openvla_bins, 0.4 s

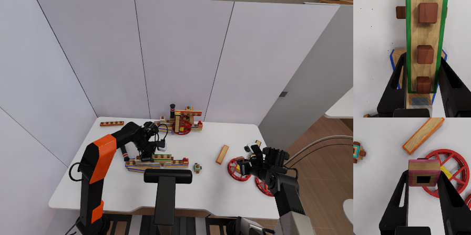R 303 207 687, -18 -1 98, 97 -14 18, 31. L -126 219 782, 23 67 70, 3 72 -69, 31. Camera 808, 4 -69 -72

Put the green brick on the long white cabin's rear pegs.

128 128 128 128 128 128 0 127 131 131 128 128 128 0
